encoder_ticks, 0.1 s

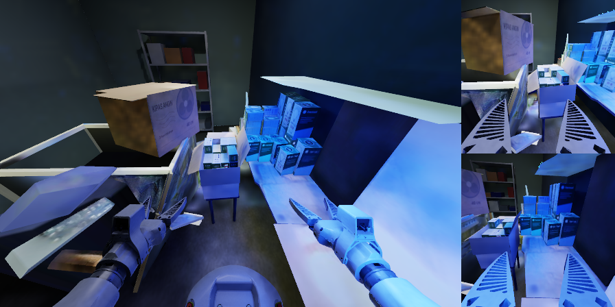R joints -127 3 9 -164 5 -18 5, 352 -267 282, 94 -2 -35, -1 -100 2, 119. L joints 128 -3 -8 -164 -4 16 -6, 350 259 286, 94 0 -35, -1 -100 -2, 119. Base. Camera 51 25 716, 81 0 -58, 0 -100 0
602,2087,2149,180,2105,1847,2109,119,3503,2014,1954,180,1998,2234,1983,119,0,0,2048

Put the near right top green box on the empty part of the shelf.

602,2087,2149,180,2105,1847,2109,119,3503,2014,1954,180,1998,2234,1983,119,10,1,2051
